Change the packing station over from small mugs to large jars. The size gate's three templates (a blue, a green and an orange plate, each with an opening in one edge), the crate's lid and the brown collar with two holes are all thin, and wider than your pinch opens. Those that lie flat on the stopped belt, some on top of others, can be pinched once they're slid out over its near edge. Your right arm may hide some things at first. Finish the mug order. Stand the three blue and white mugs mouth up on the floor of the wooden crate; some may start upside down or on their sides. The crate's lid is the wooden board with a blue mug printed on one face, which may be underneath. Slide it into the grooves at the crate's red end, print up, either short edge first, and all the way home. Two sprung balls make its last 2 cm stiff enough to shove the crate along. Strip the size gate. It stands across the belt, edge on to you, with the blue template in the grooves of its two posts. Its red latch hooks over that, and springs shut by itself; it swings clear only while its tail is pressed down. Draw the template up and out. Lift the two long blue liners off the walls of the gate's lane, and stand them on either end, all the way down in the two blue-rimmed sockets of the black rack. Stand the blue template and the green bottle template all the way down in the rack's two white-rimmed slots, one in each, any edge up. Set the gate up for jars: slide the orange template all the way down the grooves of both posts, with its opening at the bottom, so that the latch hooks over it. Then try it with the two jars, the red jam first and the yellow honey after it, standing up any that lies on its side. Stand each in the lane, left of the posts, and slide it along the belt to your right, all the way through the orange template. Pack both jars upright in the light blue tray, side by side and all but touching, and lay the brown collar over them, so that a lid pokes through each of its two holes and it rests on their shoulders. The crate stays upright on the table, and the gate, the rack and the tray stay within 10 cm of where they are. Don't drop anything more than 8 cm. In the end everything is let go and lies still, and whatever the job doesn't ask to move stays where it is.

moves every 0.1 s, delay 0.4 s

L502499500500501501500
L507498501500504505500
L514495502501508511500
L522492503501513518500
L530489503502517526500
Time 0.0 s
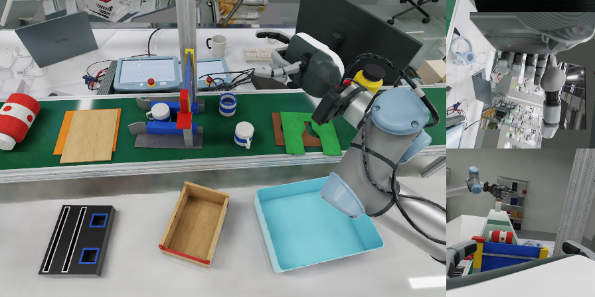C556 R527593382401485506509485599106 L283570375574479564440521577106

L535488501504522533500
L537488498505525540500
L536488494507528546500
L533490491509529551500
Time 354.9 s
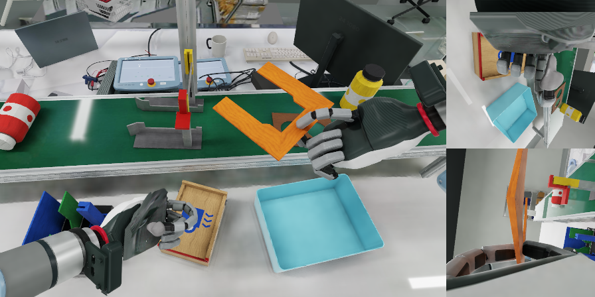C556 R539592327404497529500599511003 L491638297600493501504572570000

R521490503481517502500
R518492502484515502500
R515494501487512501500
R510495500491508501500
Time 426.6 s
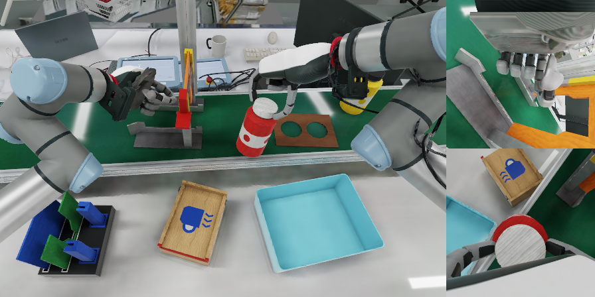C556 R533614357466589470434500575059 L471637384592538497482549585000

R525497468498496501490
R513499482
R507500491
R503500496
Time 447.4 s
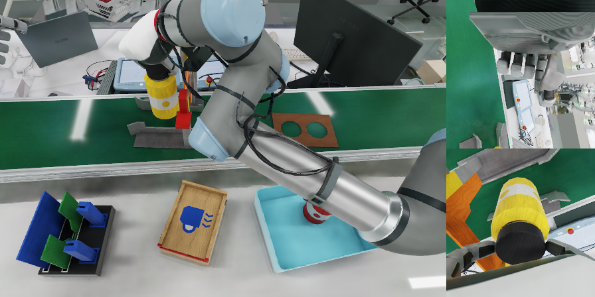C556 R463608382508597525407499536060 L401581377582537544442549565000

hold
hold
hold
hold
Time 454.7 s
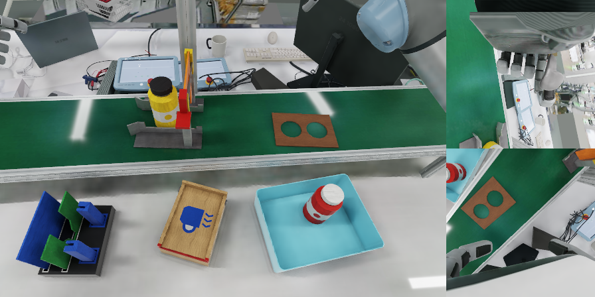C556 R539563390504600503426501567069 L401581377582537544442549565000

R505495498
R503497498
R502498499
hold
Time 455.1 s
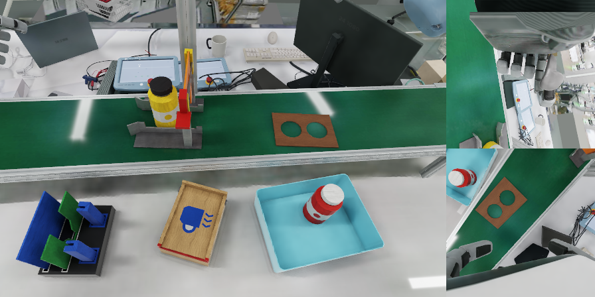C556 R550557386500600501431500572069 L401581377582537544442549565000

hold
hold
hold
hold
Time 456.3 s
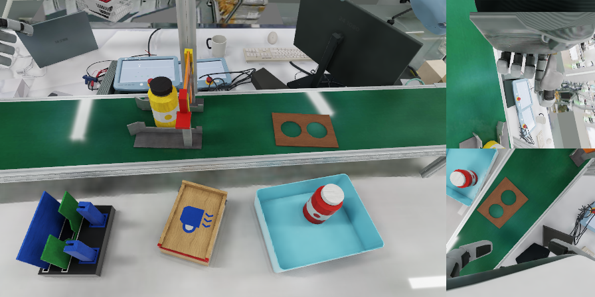C556 R551556386500600501431499573069 L404584378583538542444549567000

L574591509500523500500
L578598502500525499500
L562578499500520499500
L559575494501519499500
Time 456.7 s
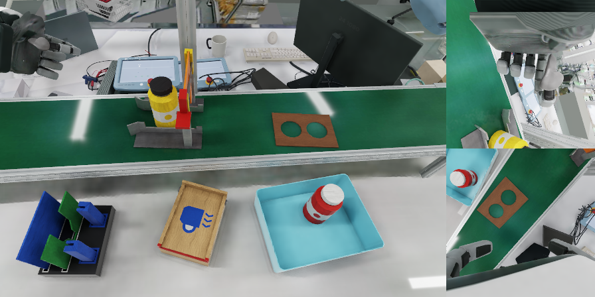C556 R551556386500600501431500573069 L419602385588539526456549575000

L550566490501516499500
L541554490501513499500
L529538492500509499500
L518523495500505499500
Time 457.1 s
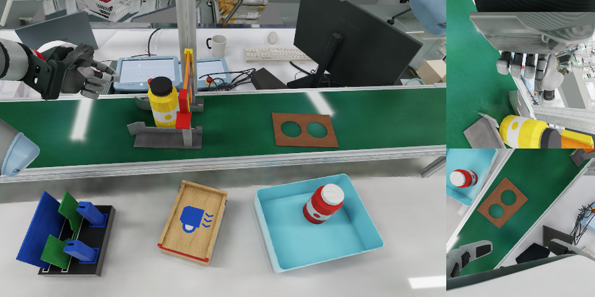C556 R551556386500600501431500573069 L436623387592539509471549582000

L511512497
L506506498
L504503499
L503501500
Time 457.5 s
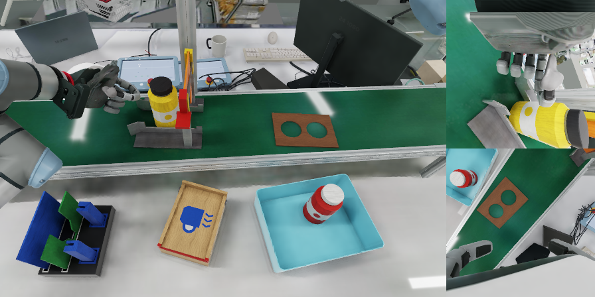C556 R551556386500600501431500573069 L446637385592538499481549585000

L502501500
hold
hold
hold
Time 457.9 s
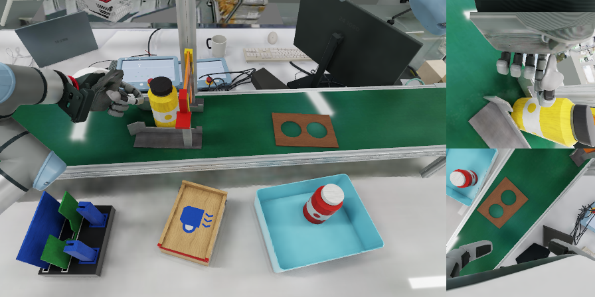C556 R551556386500600500431500573069 L448639384593538497482549585000

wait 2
L504502500
L508505500
L511507500
L513509500
L512507500
L511505500
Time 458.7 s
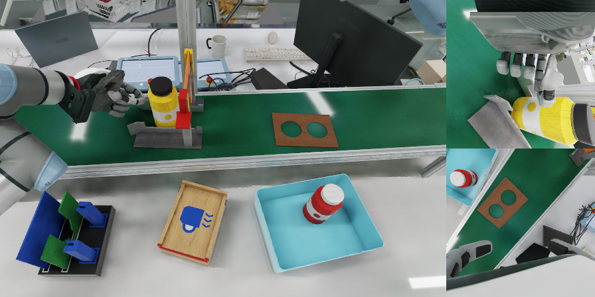C556 R551556386500600500431500573069 L448639384593538497483549585000

L511503500
L510502500
L511502500
L510501500
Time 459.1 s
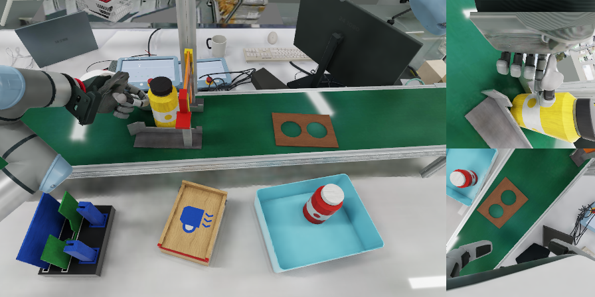C556 R551556386500600501431500573069 L451641384593537497483549585000

L512501500
L513501500
L516500500
L517500500
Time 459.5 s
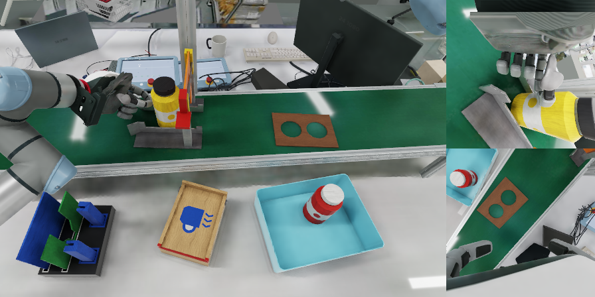C556 R551556386500600501431500573069 L454641384593538497483549585000

L518500500
L519500500
L519499499
L519499499
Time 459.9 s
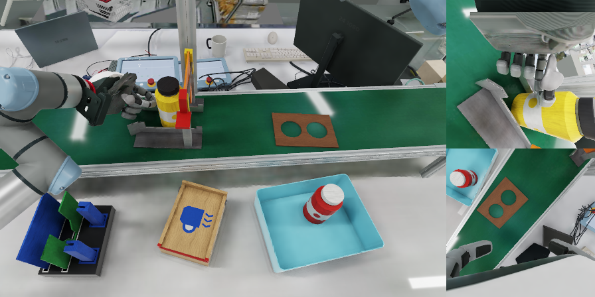C556 R551556386500600501431500573069 L457642384593538497483549585000

L519499499
L519499499
L519499500
L520499500
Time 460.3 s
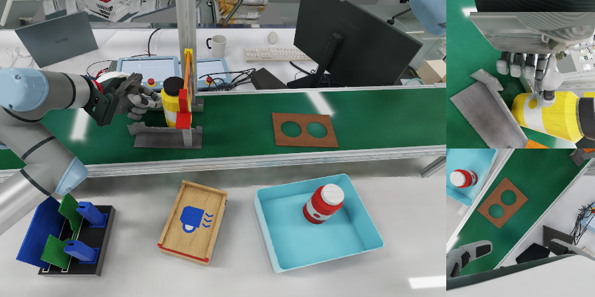C556 R551556386500600501431500573069 L461642384593538497482549585000

L520499500
L519500500
L519500500
L518501500
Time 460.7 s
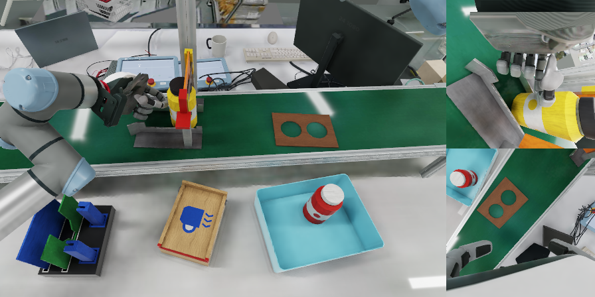C556 R551556386500600501431500573069 L465642384593538497482549585000

L518501500
L518501500
L518501500
L519501500
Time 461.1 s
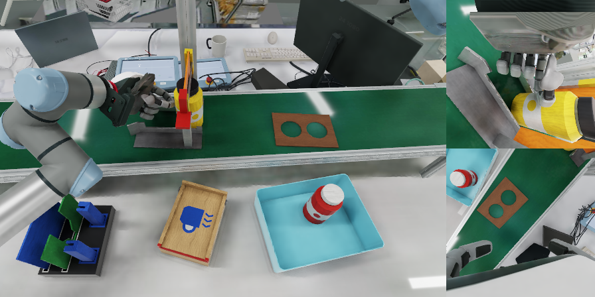C556 R551556386500600501431500573070 L470641384593538497483549585000

L519501500
L519501500
L518500500
L518500500
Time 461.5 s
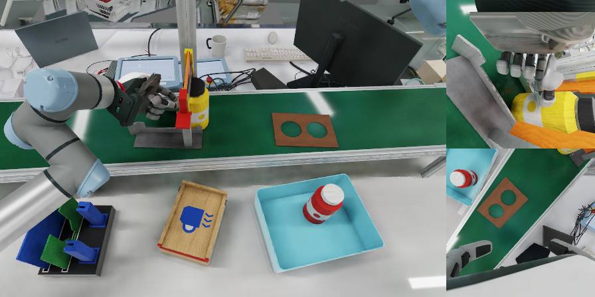C556 R551556386500600501431500573070 L474641384593538497483549585000

L518500500
L518501500
L519501500
L519501500
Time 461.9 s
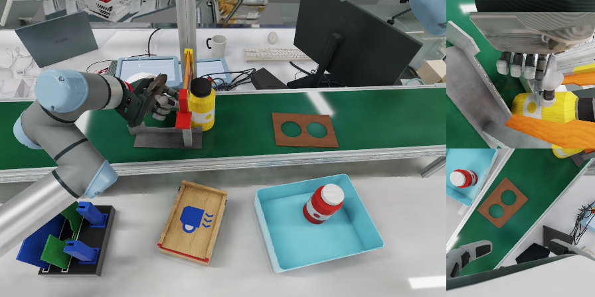C556 R551556386500600501431500573070 L479641384593538497483549585000

L514501500
L510501500
L500501500
L491501499
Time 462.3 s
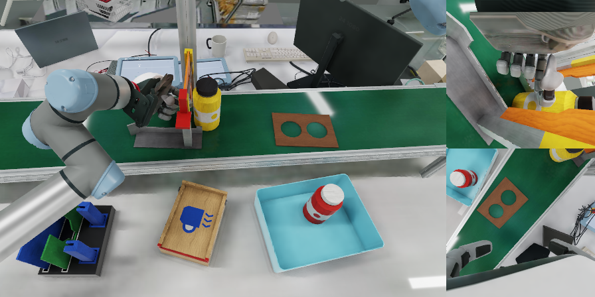C556 R551556386500600501431500573070 L483641384593538497483549585000

L490501499
L484500499
L480499500
L478498500
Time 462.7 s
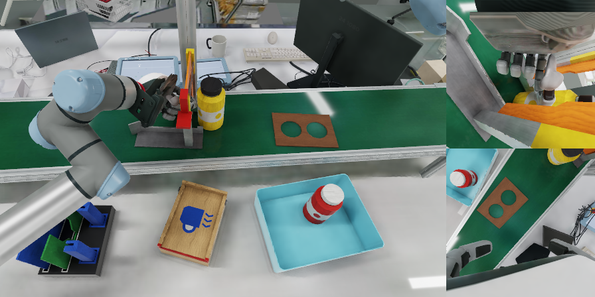C556 R551556386500600501431500573070 L486641384593538497483549585000

L480499500
L480499500
L481499500
L482499500
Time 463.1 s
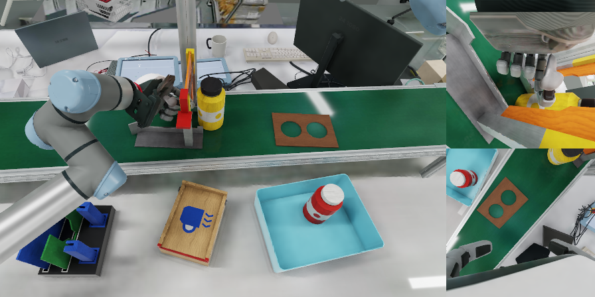C556 R551556386500600501431500573070 L483642384593537497483549585000

L481495500
L481490500
L483489500
L482486500
